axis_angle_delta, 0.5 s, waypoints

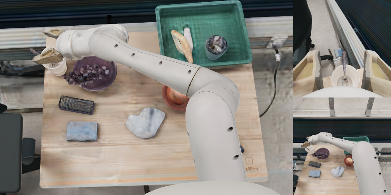R 746 334 215, 29 84 -47, 95 -32 0, 90. Camera 167 56 1322, 31 -4 -95, -12 -99 0

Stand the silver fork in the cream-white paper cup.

done
